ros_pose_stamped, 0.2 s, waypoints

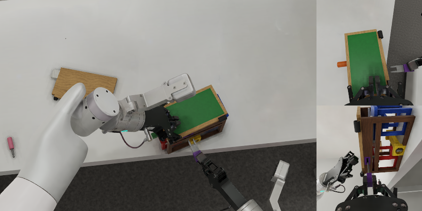R 456 -41 87, 86 52 -3, -2 -2 -100, 9. L 539 12 125, 16 -63 -76, -97 -24 0, 4. Camera 193 89 1060, 38 -5 -92, -12 -99 0
right_pose: {position: {x: 0.4557, y: -0.0409, z: 0.0869}, orientation: {x: -0.626, y: 0.351, z: -0.344, w: 0.605}}
right_gripper: {position: 0.0094}
left_pose: {position: {x: 0.5394, y: 0.0124, z: 0.1254}, orientation: {x: 0.740, y: -0.577, z: 0.271, w: 0.213}}
left_gripper: {position: 0.0042}

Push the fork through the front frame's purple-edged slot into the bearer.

right_pose: {position: {x: 0.4557, y: -0.0409, z: 0.0869}, orientation: {x: -0.627, y: 0.351, z: -0.344, w: 0.605}}
right_gripper: {position: 0.0000}
left_pose: {position: {x: 0.5391, y: 0.0123, z: 0.1173}, orientation: {x: 0.743, y: -0.574, z: 0.272, w: 0.211}}
left_gripper: {position: 0.0029}
